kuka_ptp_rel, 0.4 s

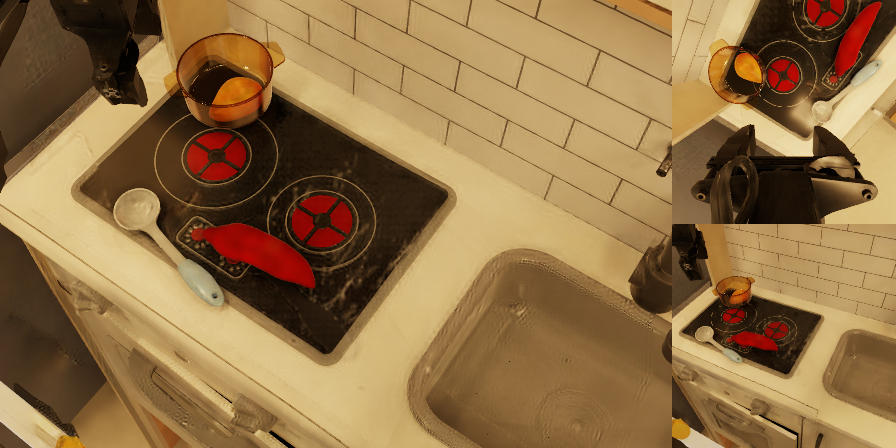R joints 32 10 8 3 62 -93, 294 189 222, 10 11 -99, -83 -54 -14, 51. Camera 44 -179 689, 41 31 -86, 60 -80 0

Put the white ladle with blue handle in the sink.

PTP_REL {A1 -0.27, A2 -1.23, A3 9.15, A4 -1.41, A5 -6.28, A6 14.16}
GRIP(23.5)
